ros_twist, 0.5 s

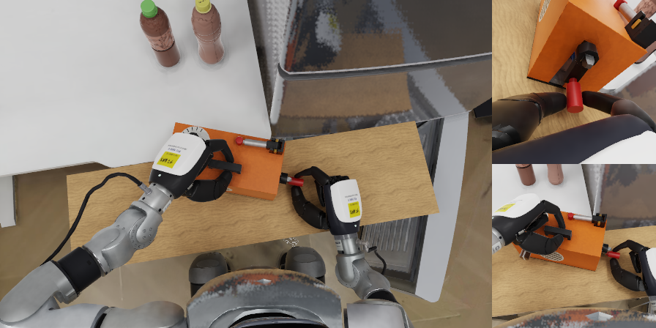R 254 -100 40, 52 77 -38, 80 -27 54, 16, tips -19 105 185, -18 135 193, -18 100 111, -38 101 108, -57 106 101. L 275 47 132, 0 -78 -63, 97 -16 19, 16, tips 9 107 186, 12 138 193, 12 102 112, 31 108 109, 50 113 101. Camera 117 22 891, 21 -1 -98, -5 -100 0

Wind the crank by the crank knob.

right_twist: {linear: {x: -0.012, y: 0.002, z: 0.002}, angular: {x: 0.01, y: -0.01, z: 0.00}}
right_gripper: {position: 0.000}
right_thumb: {thumb_x: 0.000, thumb_y: 0.000, thumb_z: 0.000}
right_index: {index_x: 0.000, index_y: 0.000, index_z: 0.000}
right_middle: {middle_x: 0.000, middle_y: 0.000, middle_z: 0.000}
right_ring: {ring_x: 0.000, ring_y: 0.000, ring_z: 0.000}
right_little: {little_x: 0.000, little_y: 0.000, little_z: 0.000}
left_twist: {linear: {x: 0.000, y: 0.000, z: 0.000}, angular: {x: 0.00, y: 0.00, z: 0.00}}
left_gripper: {position: 0.000}
left_thumb: {thumb_x: 0.000, thumb_y: 0.000, thumb_z: 0.000}
left_index: {index_x: 0.000, index_y: 0.000, index_z: 0.000}
left_middle: {middle_x: 0.000, middle_y: 0.000, middle_z: 0.000}
left_ring: {ring_x: 0.000, ring_y: 0.000, ring_z: 0.000}
left_little: {little_x: 0.000, little_y: 0.000, little_z: 0.000}
